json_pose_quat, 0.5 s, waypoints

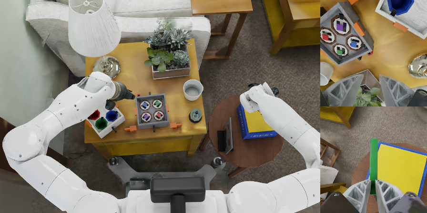R 449 -399 210, 30 -32 -90, -91 -37 -17, 10. L 521 173 211, 32 -23 -92, 44 90 -7, 25. Camera -11 26 1423, 35 0 -94, -4 -100 -1
{"right": {"position": [0.449, -0.399, 0.210], "rotation": [0.048, 0.798, -0.558, 0.221], "gripper": 0.010}, "left": {"position": [0.521, 0.173, 0.211], "rotation": [0.188, 0.213, 0.955, -0.081], "gripper": 0.025}}

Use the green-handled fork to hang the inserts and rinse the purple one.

{"right": {"position": [0.455, -0.354, 0.239], "rotation": [0.021, 0.819, -0.473, 0.323], "gripper": 0.000}, "left": {"position": [0.517, 0.117, 0.233], "rotation": [0.168, 0.331, 0.921, -0.120], "gripper": 0.026}}
